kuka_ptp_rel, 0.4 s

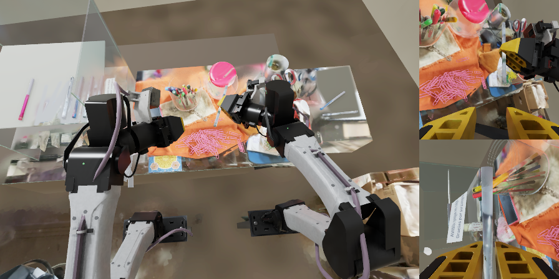R joints 11 73 44 0 -40 62, 335 -34 228, 54 77 -35, -8 -37 -93, 8. L joints -3 56 65 -55 37 -15, 244 97 301, 53 -63 -57, -26 -76 59, 25. Camera -9 23 798, 38 -2 -93, -7 -100 -1

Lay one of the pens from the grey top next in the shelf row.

R: PTP_REL {A1 2.82, A2 -0.36, A3 -1.81, A4 4.36, A5 1.32, A6 4.17}
R: GRIP(0.0)
L: PTP_REL {A1 -3.06, A2 0.72, A3 -2.67, A4 5.32, A5 0.34, A6 -4.35}
L: GRIP(26.1)
